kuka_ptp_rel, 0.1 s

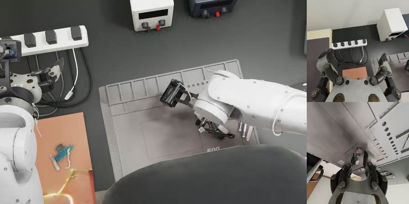R joints -32 -53 0 -95 -32 15 70, 314 -139 30, -1 1 -100, 77 -64 -1, 28. L joints 89 -84 -93 -127 79 -6 -64, 459 250 280, 81 -10 -57, -13 -99 -1, 121. Camera 190 26 1078, 17 -3 -99, -16 -99 0

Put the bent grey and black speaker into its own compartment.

R: PTP_REL {A1 -0.19, A2 -0.19, A3 -0.07, A4 0.54, A5 -0.11, A6 -0.15, A7 -0.40}
R: GRIP(28.8)
